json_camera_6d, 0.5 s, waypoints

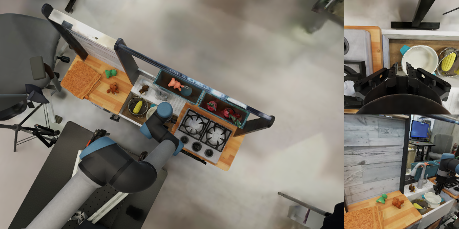R -37 30 1468, -1 19 98, -90 -43 7, 26. Camera 1615, 0 -12 -99
{"arm": {"position": [-0.037, 0.030, 1.468], "rotation": [-0.436, 0.882, -0.176, -0.900, -0.430, 0.074], "gripper": 0.026}}

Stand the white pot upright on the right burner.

{"arm": {"position": [-0.040, 0.037, 1.494], "rotation": [-0.436, 0.882, -0.178, -0.900, -0.430, 0.071], "gripper": 0.026}}
